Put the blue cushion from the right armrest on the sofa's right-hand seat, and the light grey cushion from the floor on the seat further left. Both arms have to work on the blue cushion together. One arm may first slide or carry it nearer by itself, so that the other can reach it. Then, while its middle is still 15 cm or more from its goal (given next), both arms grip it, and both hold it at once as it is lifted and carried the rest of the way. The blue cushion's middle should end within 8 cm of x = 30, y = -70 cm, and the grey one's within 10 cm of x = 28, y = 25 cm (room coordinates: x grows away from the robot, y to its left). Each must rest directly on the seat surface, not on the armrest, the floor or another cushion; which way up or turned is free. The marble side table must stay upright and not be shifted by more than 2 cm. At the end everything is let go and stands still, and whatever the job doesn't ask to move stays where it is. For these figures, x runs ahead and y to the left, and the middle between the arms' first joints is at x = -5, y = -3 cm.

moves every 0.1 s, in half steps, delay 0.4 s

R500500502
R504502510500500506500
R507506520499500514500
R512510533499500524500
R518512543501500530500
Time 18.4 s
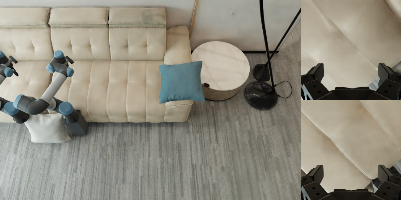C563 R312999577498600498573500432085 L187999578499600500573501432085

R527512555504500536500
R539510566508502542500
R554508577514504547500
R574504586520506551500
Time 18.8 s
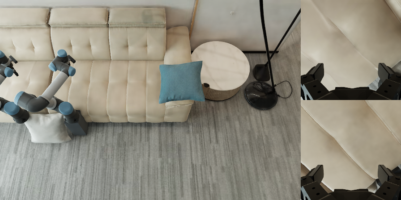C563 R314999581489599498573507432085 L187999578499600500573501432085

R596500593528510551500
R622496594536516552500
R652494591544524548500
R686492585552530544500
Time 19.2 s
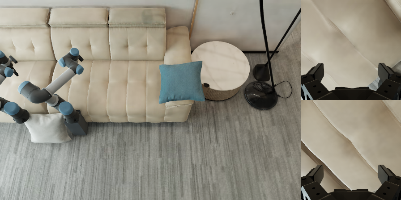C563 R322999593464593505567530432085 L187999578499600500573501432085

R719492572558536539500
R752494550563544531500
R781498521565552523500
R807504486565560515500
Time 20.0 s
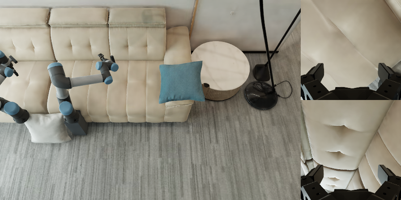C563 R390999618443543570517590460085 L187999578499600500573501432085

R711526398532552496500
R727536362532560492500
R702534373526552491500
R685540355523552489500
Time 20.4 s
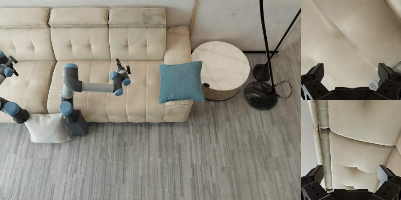C563 R433999609468519593508598482085 L187999578499600500573501432085

R687552323521558489500
R666548338518552491500
R644552333512550491500
R635560314508552490500
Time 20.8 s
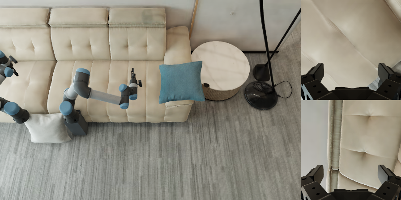C563 R469999588500503600510599497085 L187999578499600500573501432085

R618554331508548492500
R594554338506544492500
R582556336504544494500
R598574288502554492500
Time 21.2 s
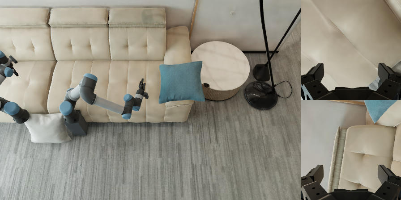C563 R497999559531492595517599503085 L187999578499600500573501432085

R570564323502544494500
R546550366500532496500
R526534417500520498500
R510518462500508500500
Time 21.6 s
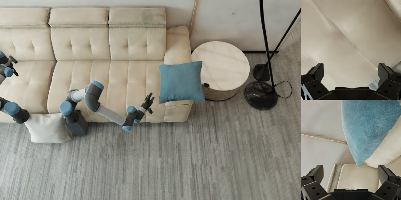C563 R516999527558486580523597501085 L187999578499600500573501432085

R500510490
R498506498
R500508498
R500508498
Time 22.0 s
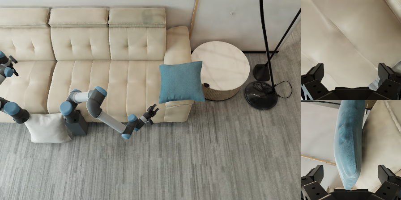C563 R525999505571484568525597496085 L187999578499600500573501432085

R500506500
R498504500
R498504500
R498504500
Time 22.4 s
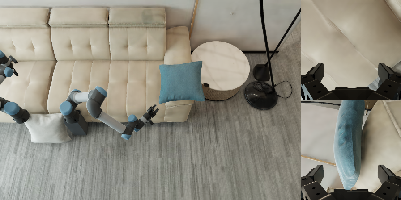C563 R525999504571484568526597496085 L187999578499600500573501432085

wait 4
R506502510506502494494
R511500521513504487494
R513500525515504485494
R513500527517504485493
R513502529517504485493
R513502529515504485495
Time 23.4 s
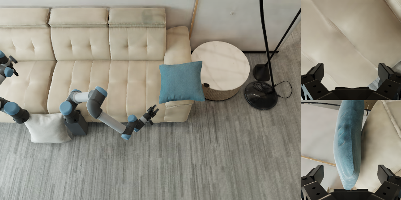C563 R525999505572481567527596498081 L187999578499600500573501432085

R513502529515504485494
R513502529517502483494
R511502529517502485494
R517496525508500490500
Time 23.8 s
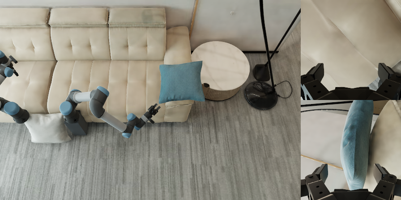C563 R528999509571467562537593507072 L187999578499600500573501432085

R521492525
R527490525
R525492525
R527492525
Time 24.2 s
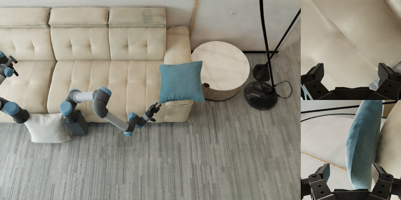C563 R530999513568455557546588514066 L187999578499600500573501432085

R523492523
R523492523
R523492523
R523492525
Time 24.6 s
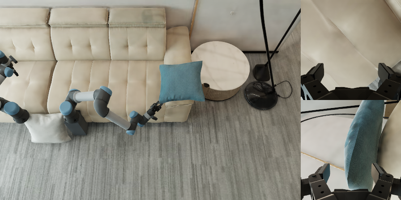C563 R534999516568454557546587514066 L187999578499600500573501432085

R513496517
R506498510
R502500504500500500460
R502500504500500500460
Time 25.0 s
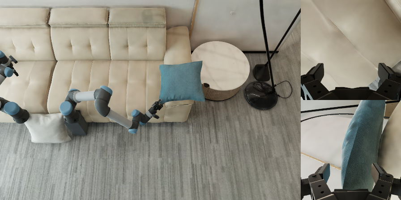C563 R538999520568454557546587514066 L187999578499600500573501432085

R500500504500500500460
R500500504500500500460
R500500504500500500461
R502498504500500500462
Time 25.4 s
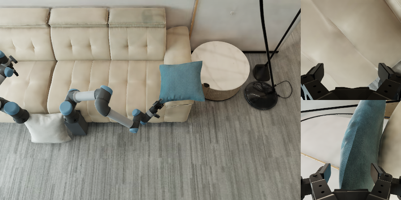C563 R539999521568454557546587514055 L187999578499600500573501432085

R502498504500500500462
R502498504
R500498506
R500498506
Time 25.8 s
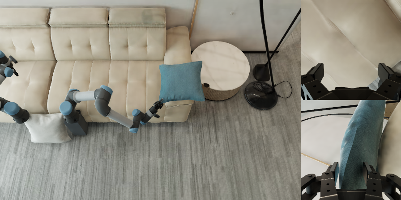C563 R539999521568454557546587514038 L187999578499600500573501432085

R500498504
R500486504502500498490
R500474504
R500462502504500494490
R500464502502500494490
R500460502504500494490
R500458502
R500450500502500494490
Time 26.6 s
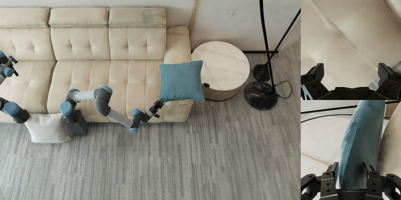C563 R539999521568454556547587515038 L187999578499600500573501432085

R500450500502500494490
R500448502502500494490
R500448502502500494490
R500460502
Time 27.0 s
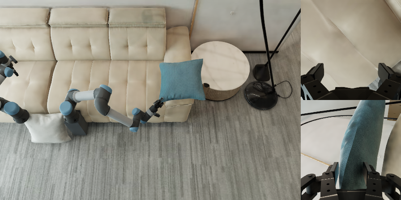C563 R539999521568452556548586517038 L187999578499600500573501432085

R500474500
R500480502
R500480502
R500480502
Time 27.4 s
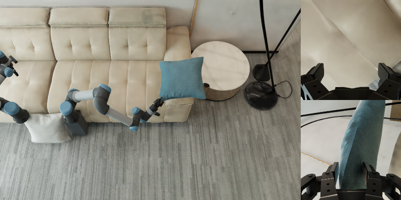C563 R539999521567450555549585518038 L187999578499600500573501432085

R500480500
R500484500
R500490500
R500494500
hold
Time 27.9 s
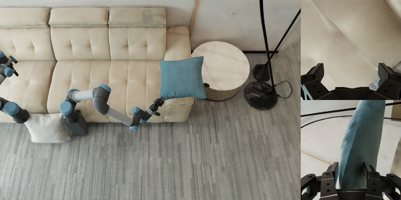C563 R539999521566449555550585518038 L187999578499600500573501432085

hold
hold
hold
R496500498
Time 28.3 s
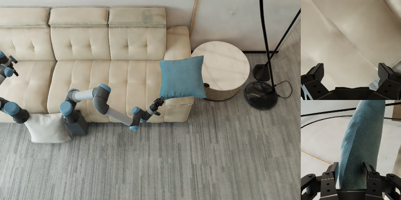C563 R539999521566449555551584518038 L187999578499600500573501432085

R482504489502498500490
R463512478
R442520463502496500490
R422526456500496502490
R404528449502494502490
R384530451502494502490
R368530452502494502490
R354528459500494504490
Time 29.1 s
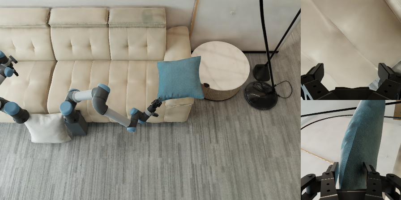C563 R532999517565448555551584520038 L187999578499600500573501432085

R343524467500494506490
R335518476500494506490
R332514488498496506490
R334508500498496508490
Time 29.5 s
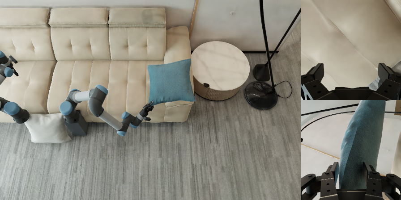C563 R511999510563447558550584523038 L187999578499600500573501432085

R339504510498496508490
R347498517498496510490
R359494523498498508490
R375490526498500510490
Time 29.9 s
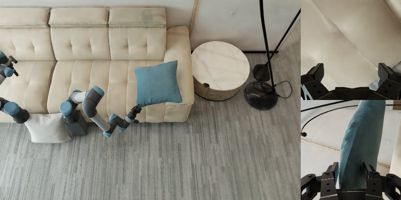C563 R482999506562450560546585524038 L187999578499600500573501432085

R393490529500500508490
R415490526500500508490
R437494521
R461498512500502504490
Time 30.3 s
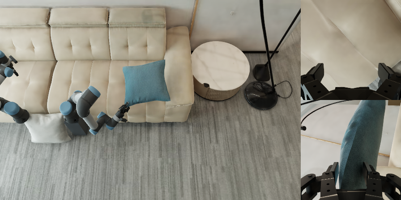C563 R455999510563454563542588523038 L187999578499600500573501432085

R484502503
R496504500
R500504498
R498506498
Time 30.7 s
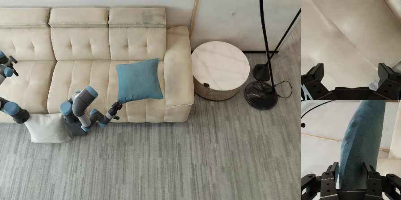C563 R440999515564456563539589522038 L187999578499600500573501432085

R498506498
R498506498
R500506498
R500506498
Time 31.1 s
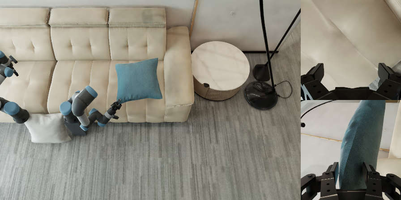C563 R439999515564456563539589522038 L187999578499600500573501432085

R500506498
R500504500
R500504500
R500504500
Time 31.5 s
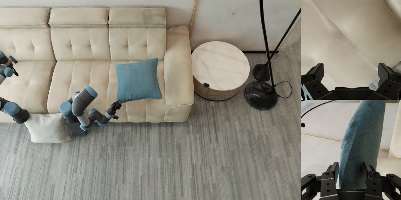C563 R439999515565457563539589522038 L187999578499600500573501432085

R500504500
R500504500
R500512498498494510490
R500518498497488516490
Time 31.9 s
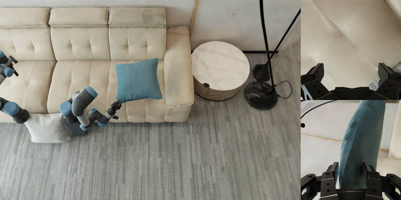C563 R439999515565457563539589522038 L187999578499600500573501432085

R500524496495484522490
R500522496495484520490
R500522496495484520490
R500522496497486520490
R500524496497486522490
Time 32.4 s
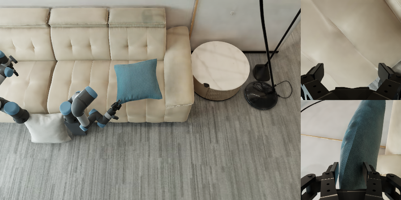C563 R439999515564461566533592522038 L187999578499600500573501432085

R500524494495486522490
R502518496497490514490
R502516496497490512490
R500516496499490512490
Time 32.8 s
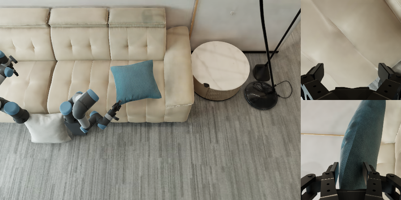C563 R439999515561471574519596521038 L187999578499600500573501432085

R500518496497490514490
R500516496499492514490
R500516496497492514490
R500516496499492514490
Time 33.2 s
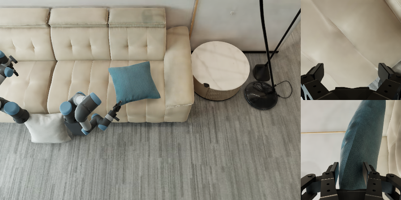C563 R439999514558479579509598520038 L187999578499600500573501432085

R500514496500494510490
R502512498500498506490
R502512498
R500512498
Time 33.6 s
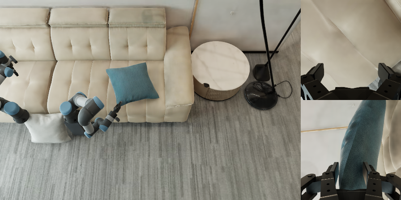C563 R439999514555485582500598518038 L187999578499600500573501432085

R500512498
R500510498
R502510498
R500510498
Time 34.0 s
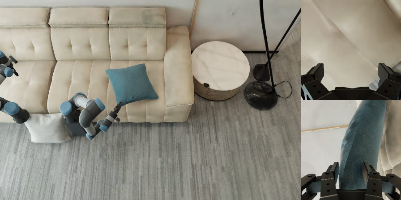C563 R439999514554487583497598517038 L187999578499600500573501432085

R500510500
R500510500
R500508500
R500510500
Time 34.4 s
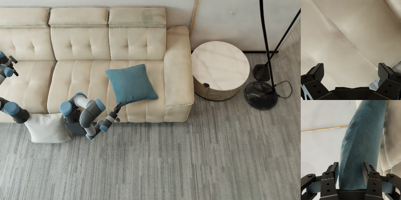C563 R439999514554487583497598517038 L187999578499600500573501432085

R500510500
R500510500
R500510500
R500510500
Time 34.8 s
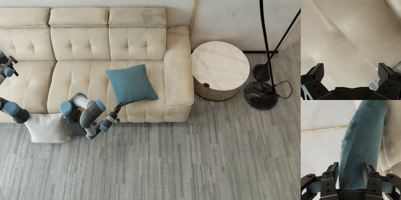C563 R439999514554487583497598517038 L187999578499600500573501432085

R502510498
R502508498
R502506498
R500506500
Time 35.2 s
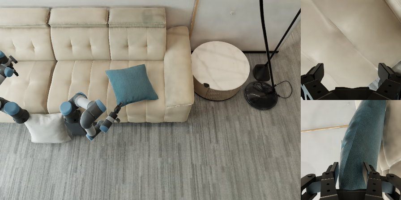C563 R439999514554487583497598517038 L187999578499600500573501432085

R500506500
R500504500
hold
hold
hold
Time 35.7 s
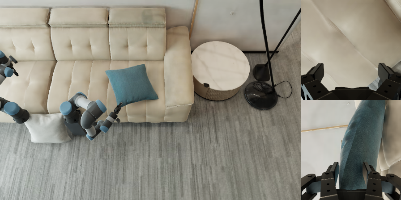C563 R439999514554487583497598517038 L187999578499600500573501432085

hold
L506498506
L523494523502498496500
L552488546506494490500
L583482574509490484500
L614476595511486478500
L641474615511484474500
L670472626511484469500
L698474633510484464500
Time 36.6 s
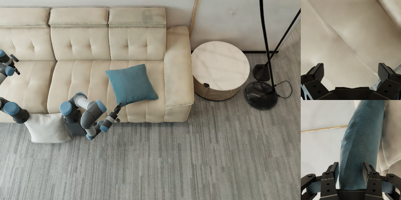C563 R439999514554487583497598518038 L193999583502600502575499434085

L724476635508482460500
L746480630504482456500
L765486621500484454500
L777496603496488452500
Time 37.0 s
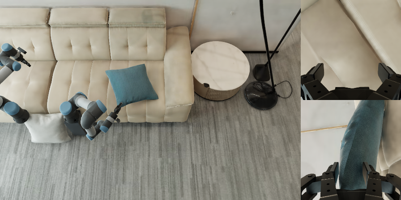C563 R439999514554487583496598518038 L218999603518598509580491441085

L786506583492490450500
L788518560488492449500
L787528533484496449500
L778540507480500451500
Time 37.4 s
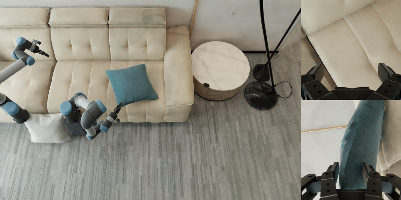C563 R439999514554487583496598518038 L262996625543589515581470449085

L763550480478504453500
L742560459476506457500
L719568438474510461500
L694574423474514465500
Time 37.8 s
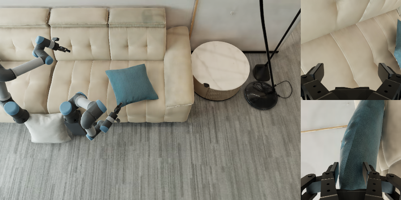C563 R439999514554487583496598518038 L313999635568573511569442456085

L666578412473516469500
L638576408475516473500
L612574411477514477500
L588566418481514483500
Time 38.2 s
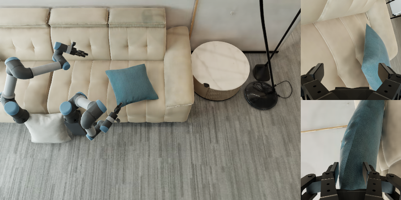C563 R439999514554487583496598518038 L356999628585553498549420464085

L567558429485512487500
L547544444488510491500
L528528463492506494500
L513514483
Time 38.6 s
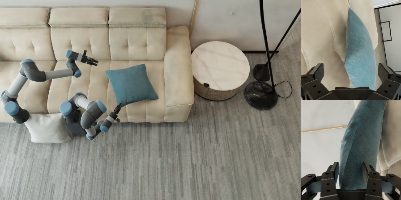C563 R439999514554487583496598518038 L380999612591537483531409473085

L504504494
hold
hold
hold
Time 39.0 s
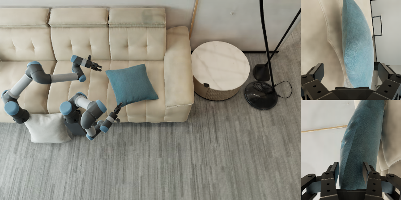C563 R439999514554487583496598518038 L388999603592530476525406478085

hold
L512506495502500500481
L522510491502500498481
L531512489502500498482
L531512489
L531512489
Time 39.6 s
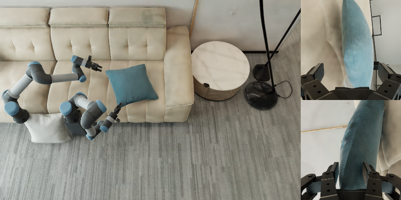C563 R439999514554487583496598518038 L388999603592530475525406478084

L531512489
L530512491502498500500
L530512491
L530514491
